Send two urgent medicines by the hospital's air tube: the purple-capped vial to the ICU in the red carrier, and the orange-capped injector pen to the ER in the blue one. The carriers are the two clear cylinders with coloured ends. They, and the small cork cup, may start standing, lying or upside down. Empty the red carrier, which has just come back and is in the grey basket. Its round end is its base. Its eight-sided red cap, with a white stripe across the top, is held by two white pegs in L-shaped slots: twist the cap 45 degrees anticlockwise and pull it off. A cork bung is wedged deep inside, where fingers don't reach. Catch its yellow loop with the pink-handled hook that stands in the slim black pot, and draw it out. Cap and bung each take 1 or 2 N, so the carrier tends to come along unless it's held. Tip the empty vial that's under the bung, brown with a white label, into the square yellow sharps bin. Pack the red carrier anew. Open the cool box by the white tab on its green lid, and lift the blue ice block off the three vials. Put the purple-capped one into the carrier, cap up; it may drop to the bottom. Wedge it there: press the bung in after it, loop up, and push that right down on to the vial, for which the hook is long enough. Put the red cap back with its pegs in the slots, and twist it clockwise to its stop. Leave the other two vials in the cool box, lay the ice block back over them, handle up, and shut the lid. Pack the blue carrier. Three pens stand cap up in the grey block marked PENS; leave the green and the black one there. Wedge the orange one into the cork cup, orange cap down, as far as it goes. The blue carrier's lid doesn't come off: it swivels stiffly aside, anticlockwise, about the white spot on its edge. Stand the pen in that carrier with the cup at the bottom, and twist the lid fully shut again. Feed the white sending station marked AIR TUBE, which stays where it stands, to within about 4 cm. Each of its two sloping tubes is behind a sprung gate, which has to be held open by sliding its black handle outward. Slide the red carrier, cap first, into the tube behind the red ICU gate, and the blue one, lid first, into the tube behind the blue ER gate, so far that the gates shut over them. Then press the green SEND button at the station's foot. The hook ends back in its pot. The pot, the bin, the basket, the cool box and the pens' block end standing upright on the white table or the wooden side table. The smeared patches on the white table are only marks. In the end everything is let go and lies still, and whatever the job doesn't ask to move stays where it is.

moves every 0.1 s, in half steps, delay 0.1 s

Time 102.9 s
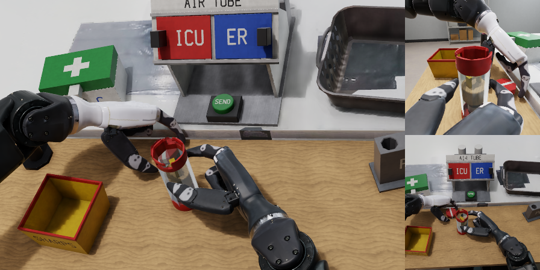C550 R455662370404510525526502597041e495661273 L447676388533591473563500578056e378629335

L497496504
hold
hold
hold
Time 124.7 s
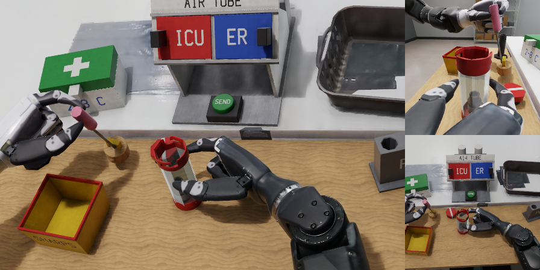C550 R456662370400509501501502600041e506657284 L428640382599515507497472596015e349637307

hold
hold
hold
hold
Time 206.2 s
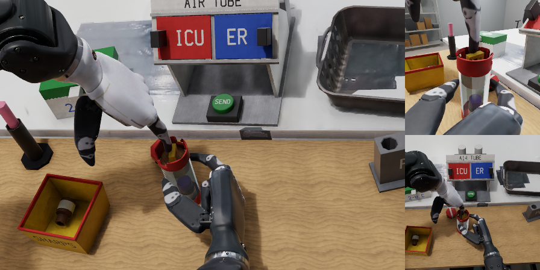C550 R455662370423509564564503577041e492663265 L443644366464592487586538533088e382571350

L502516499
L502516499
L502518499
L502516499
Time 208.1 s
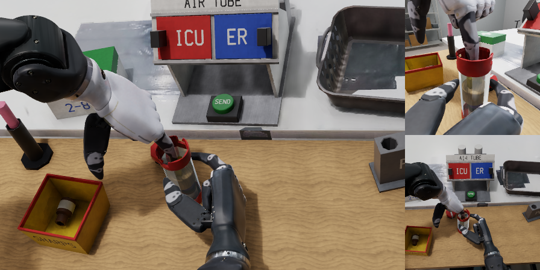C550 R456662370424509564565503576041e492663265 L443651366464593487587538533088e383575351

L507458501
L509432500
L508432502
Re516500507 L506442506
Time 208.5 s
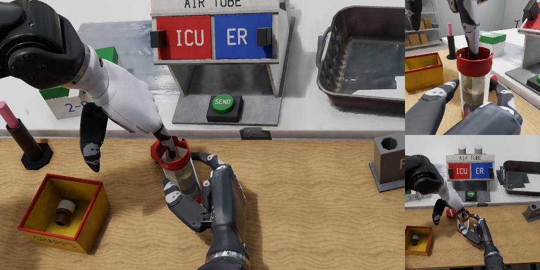C550 R456662370424509564564503576041e492663265 L444645365464592486586539533088e383572351

R500498500501498497490e525500511 L506466510500494491471
R503498501500494496490 L510480517496488484471
R507496501499490494490 L510494534491474468485
R507494501499486494490 L508504548489462456500
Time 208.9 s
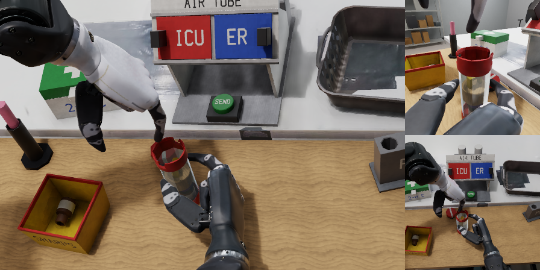C550 R455662370422511562562502578041e495663267 L447638368472594483587532536061e381570350

R507494501502484495490 L488534557491450450500
R508494502502482495490 L474562560494444453500
R508496502501484497490 L465594556492450461500
R508496502502484499490 L464612554491458468500e464620477
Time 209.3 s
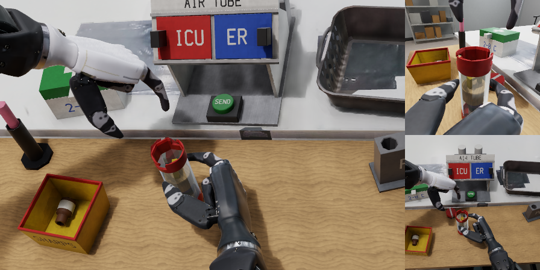C550 R455662369416514552552501585041e501663269 L447644379511597478578506562061e371583347

R506498503502486499490 L476612552489466476500e495614482
R506500503502488499490 L491608546485474481500
R505500504502492499490 L504580532489484488500
R504500503e528494514 L510550522491490491500
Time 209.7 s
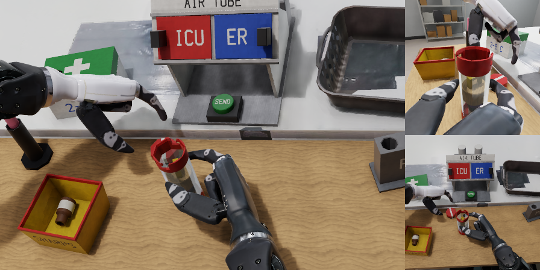C550 R455662370411514544544501590041e507662271 L443664390529592476564500577061e369601345

R504500503e522494511 L509518511497496495500
L506504506
L502496503
hold
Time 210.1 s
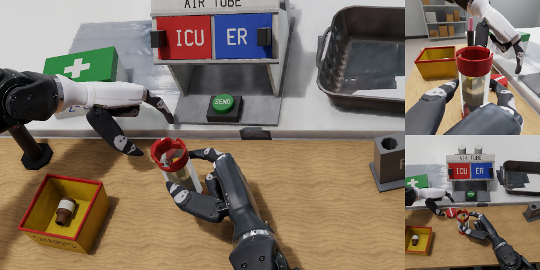C550 R456662370410514542543501590041e509661273 L444668392533591474562500579061e373605345

hold
hold
hold
hold
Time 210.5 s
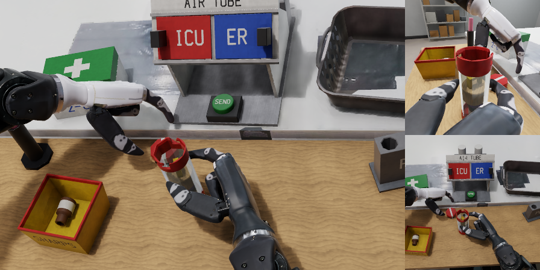C550 R456662370411514542543500590041e510661273 L444668392533591475562500579061e373605345

hold
L504510495
L508518493500502500500
L510522492
L506514494
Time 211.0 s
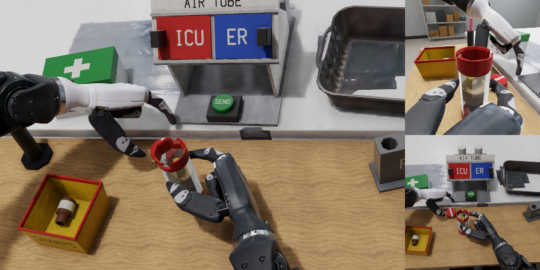C550 R456662370411514543543500590041e510661273 L445669392534591475562499579061e373606345

L504512495
L504514495
L506518494
L506520494
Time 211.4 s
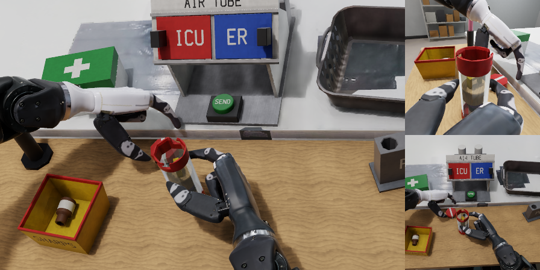C550 R456662370411514543543500590041e510661273 L446671391534591475562499578061e374608345

L503516496
L501510497498502501460
L499506498498502501460
L500504500498500501463
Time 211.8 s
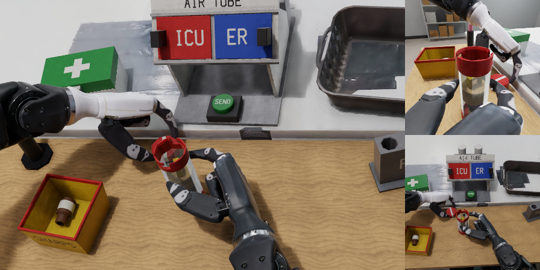C550 R456662370411514543543500590041e510661273 L447673391534590474562499578039e375609344

L500504500501500502464
L499504498501500502464
L499504498499500503464
L497504499
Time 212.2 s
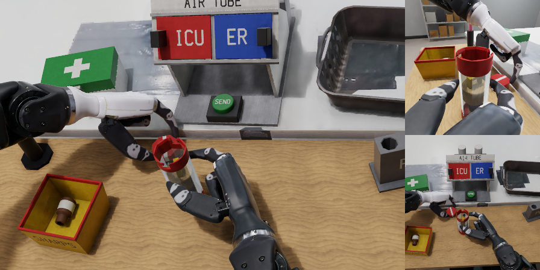C550 R456662370411514543543500590041e510661273 L447673391534590474562499578040e375609344

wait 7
L498488497
L497474495
L487436484498500497490
L477402483499498494490
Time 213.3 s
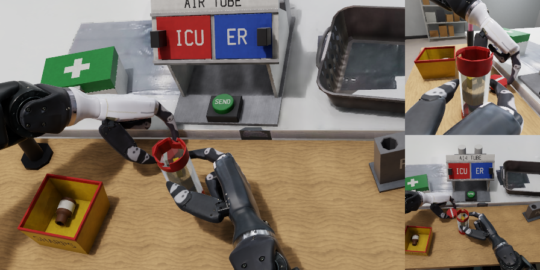C550 R456662370411514543543500590041e510661273 L447672388532591472563502578040e373607344

L474370478500502491490
L477358471500508491490
L507364467502520495490
L535374469505528497490
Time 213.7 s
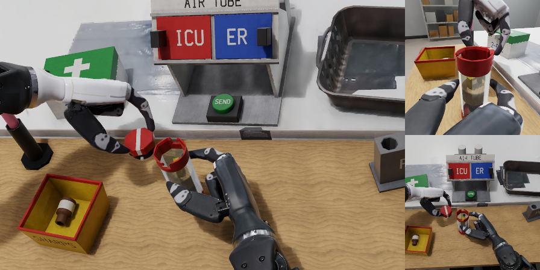C550 R456662370411514543543500590041e510661273 L442653381532589468566504575040e364596343

L569414464507530496490e529472518
L585448459509530495490e543496520
L570484461506520494490
L545498470504512495490
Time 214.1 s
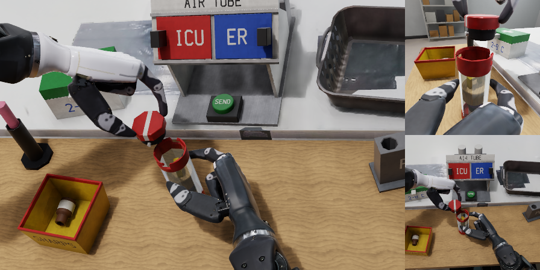C550 R456662370411514543543500590041e510661273 L453641374525590466579502562040e367590346

L521496488504504495490
L509490500
L505490502
L504488503
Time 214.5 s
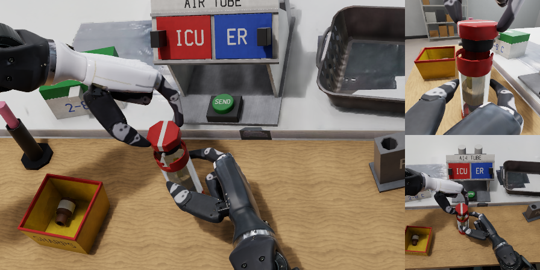C550 R456662370411514543543500590041e510661273 L456641371524591466581501559040e369592347

L504488503
L505488504
L504492503
L503494501
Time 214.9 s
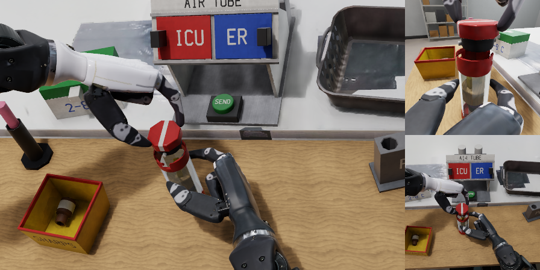C550 R456662370411514543543500590041e510661273 L457641371525591466581500559040e369592347

L501496502
hold
L499504498
L497510495499500503490
L497516495
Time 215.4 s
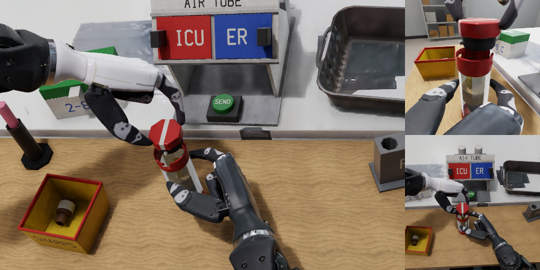C550 R456662370411514543543500590041e510661273 L457641371526591467581499559040e369592347

L496520497
L497522499
L499522498
L501520497
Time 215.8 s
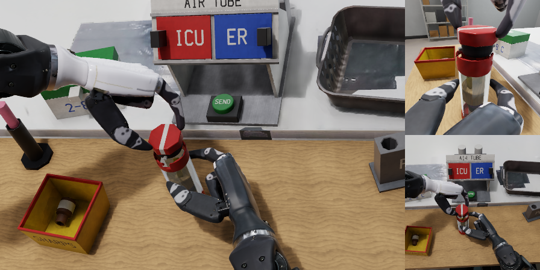C550 R456662370411514543543500590041e510661273 L456643371525591467580500559040e369593346

L501522497
L500520500
L500514500
L498510501
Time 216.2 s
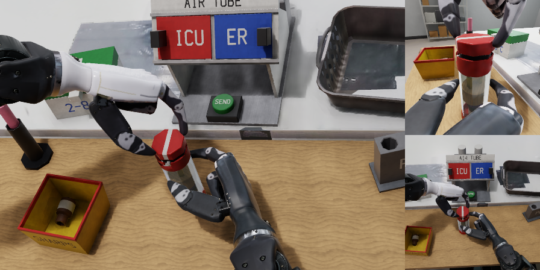C550 R456662370411514543543501590041e510661273 L457645370525591466581499559040e370594346

L498506501
L498506501
L498506501
L497506499
L497504499
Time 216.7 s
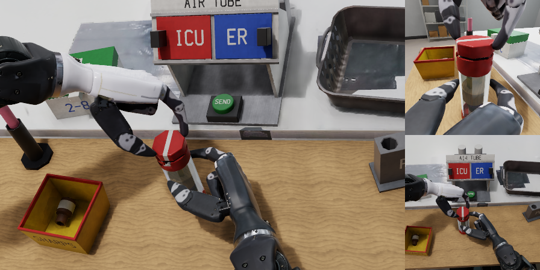C550 R456662370411514543543501590041e510661273 L457646370525591466581500559040e370594346

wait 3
L500502500
hold
L500504500
L500506500
L500506500
L498508501
R500500500500494500490e522494511 L498506501
R500500500500488500490e529490516 L498506501501502502490
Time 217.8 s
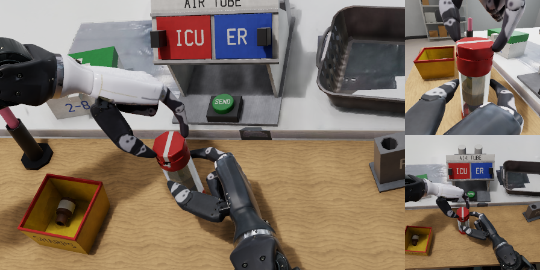C550 R456662370411514543543501590041e511661273 L457646370525591466581499559040e370595346

R503500501502476499490 L498506501501504502490
R503500501502468499490 L498506501501506502490
R503500501501462497490 L498506501499506503490
R503500501501460497490 L497506502499508503490
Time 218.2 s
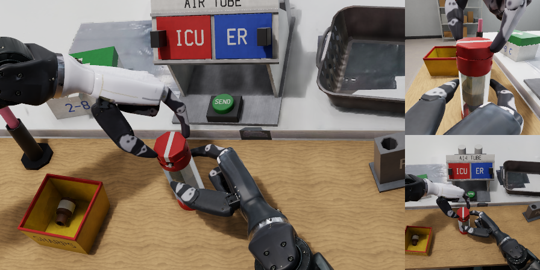C550 R456662370404513525525500597041e518657279 L457646370525591466583498556040e370595346

R503498501501458497490 L497506502499508503490
R501498502501458497490 L497506502500508504490
R502498503503458496490 L497506502500508504490
R499498503503458496490 L495504503501508502490
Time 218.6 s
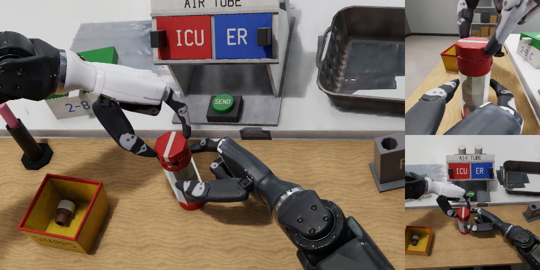C550 R457662370401512501501500600041e524651288 L457646370522591464586499551040e372595347

R498496505503460496490 L496506505501506502490
R499496507503462496490 L497506506501506502490
R498496508503472496490 L497506506
R497496506503480496490 L495506507
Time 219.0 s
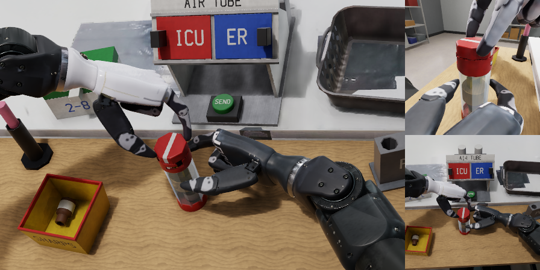C550 R457662369404513475475500597041e524644299 L457646370521591463588498547040e373595347

R495498503501490497490 L495506503
R495498503 L495506503
R497498502 L494506501
L494506501
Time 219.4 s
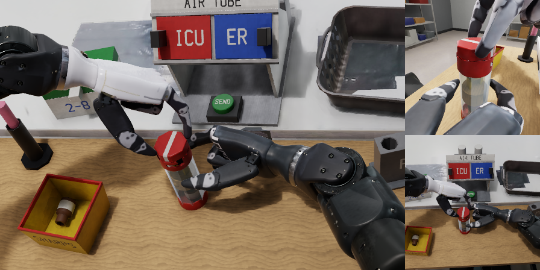C550 R457662370406514469469500595041e522641303 L457646370521591464588498547040e373595347

L494506501
L496506500
L496506500
L496506500
R500502500500500500532 L494504501
R499502498500498500532 L496504500
R499502498500500500526 L496506500
R497494499503500501506 L496506500
R497494499 L496504500
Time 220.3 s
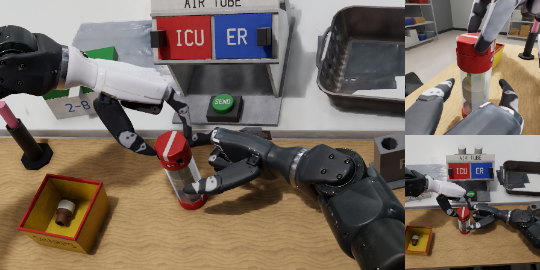C550 R457663370406515469469501595064e522641303 L457646370521591464588498547040e373595347

L496504500
L496504500
R512494505 L496506500
R522490506 L496504500
R539484513 L496504500
R555476520 L496504500
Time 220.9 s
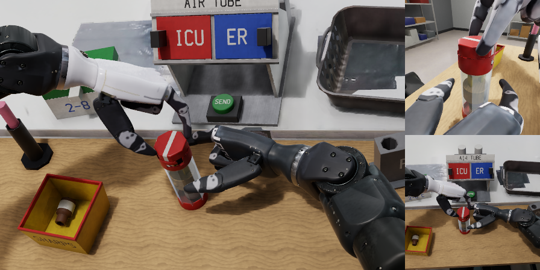C550 R458662370406514469468500595065e523640303 L457646370521591464588498547040e373595347

R551478522 L497504499
R540482519 L497504499
R521488509 L496494500
R509494504 L495482498
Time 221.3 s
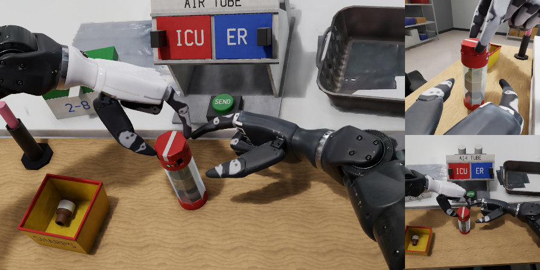C550 R466659373406515469469500595065e526638305 L457646370521591464588499547040e372594347

R503496501e490506499 L478458485495494496490
Re487506498 L462434473490488487490
R496498497 L443420463481474467490
R493506492 L434418459475462452490e370516423
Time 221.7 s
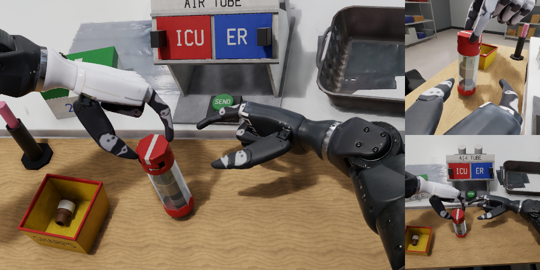C550 R468657374406516470470499595065e525637305 L451641367525588460585499552040e364593344

L433432471473454439490e373538408
L444444481472450433490
L458450491474450430490
L472448495478452428490
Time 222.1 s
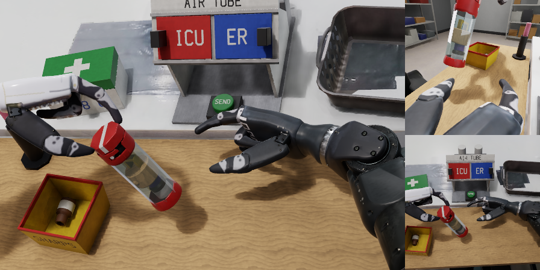C550 R467658373406515470469500595065e525638305 L440629363568562462560481577040e344598329

R500488500498500505500 L481442504483454425490
R501474502500502512500 L490438508488458422490
R505440502499508528500 L499432514496464420490e521620452
R509414500497512540500e496532468 L509428516501470419490e551638460
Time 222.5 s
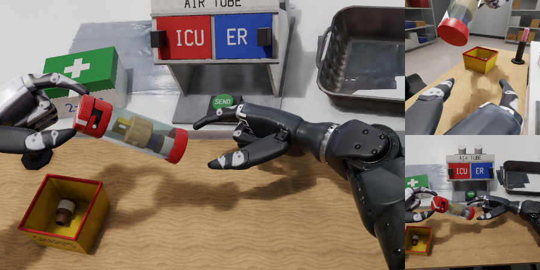C550 R467654374405509470470498595065e525639304 L437619365597519484521468592040e339611318

R521398497498512558500e481540465 L506438515503478436490
R524394494496512571500 L504454511504486454490
R518408492494508576500 L499464510504492475490
R516414491498506579500 L498472508503496485490e521534488
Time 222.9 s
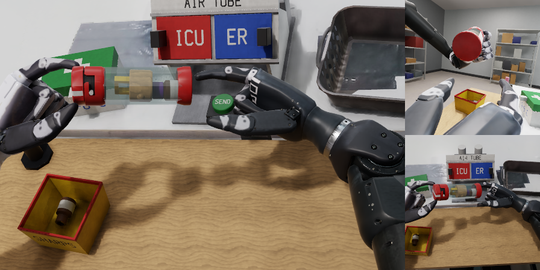C550 R473632374408468479481489598065e522644299 L439611367599485496498463593040e347629313

R506440494499504560500 L494478506502498492490e515528485
R495462496498502542500 L493480504501498490490
R495482498500500521500 L492482502501498493490
R497494499499500507500 L494480501502498495490
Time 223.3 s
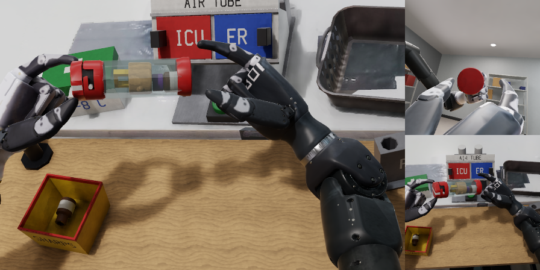C550 R475620374425437481489484598065e513649297 L439611368598482497496463593040e349634311

L497480502
L497488504
L497494504
L498496501
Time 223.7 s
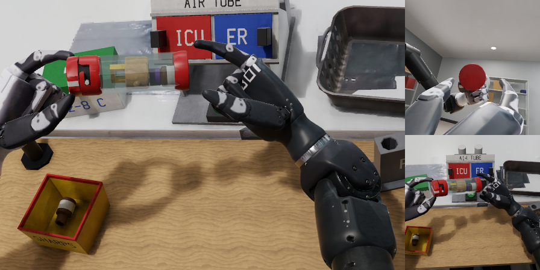C550 R474620373426436481489484598065e512649297 L438609368598481497495462592040e349634311

hold
hold
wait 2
R490498499500500504500
R483498498499500507500
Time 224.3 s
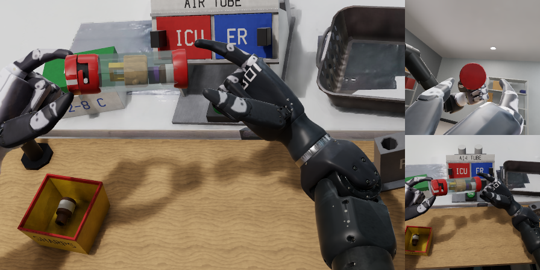C550 R474620373426435482489484598065e511649296 L438608368598480498495462592040e349634311

R469490494499500510500
R462480489499498510500
R465478487499498507500
R472482491
